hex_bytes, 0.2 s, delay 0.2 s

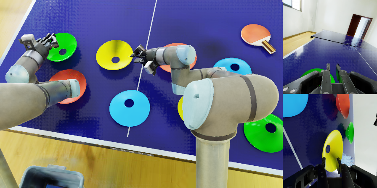R -55 927 687, -70 59 41, -51 -81 30, 30. L -427 818 732, 12 33 94, 98 -19 -6, 18. Camera 1023, -2 88 47, 100 3 0

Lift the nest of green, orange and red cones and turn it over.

8909D7AAA80E7FA7F6A93800800800800800800CB0
